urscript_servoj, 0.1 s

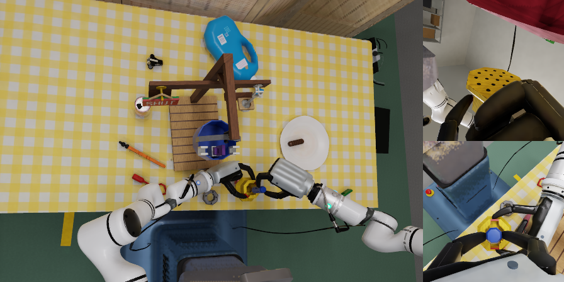R joints 64 -47 -13 -117 -91 47 27, 290 -105 210, -41 43 -81, 71 70 1, 19, tips -7 79 132, -5 122 138, -14 89 85, -32 88 81, -51 93 79. L joints -68 -99 2 -73 93 43 -82, 291 -92 134, -59 -80 9, 75 -59 -30, 58, tips 13 58 135, 15 135 143, 20 86 84, 37 87 77, 56 94 73. Camera 347 258 1032, 10 -25 -96, -1 -97 25
servoj([1.1187, -0.8184, -0.2300, -2.0411, -1.5898, 0.8190, 0.4674]) # right
rq_move(209) # right
set_thumb([-0.007, 0.079, 0.132]) # right
set_index([-0.005, 0.122, 0.138]) # right
set_middle([-0.014, 0.089, 0.085]) # right
set_ring([-0.032, 0.088, 0.081]) # right
set_little([-0.051, 0.093, 0.079]) # right
servoj([-1.1889, -1.7292, 0.0294, -1.2752, 1.6272, 0.7567, -1.4272]) # left
rq_move(113) # left
set_thumb([0.013, 0.058, 0.135]) # left
set_index([0.015, 0.135, 0.143]) # left
set_middle([0.020, 0.086, 0.084]) # left
set_ring([0.037, 0.087, 0.077]) # left
set_little([0.056, 0.094, 0.073]) # left

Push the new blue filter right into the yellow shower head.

servoj([1.1130, -0.8518, -0.2299, -2.0252, -1.5698, 0.8162, 0.4569]) # right
rq_move(255) # right
set_index([-0.005, 0.121, 0.138]) # right
rq_move(225) # left
set_index([0.015, 0.134, 0.143]) # left
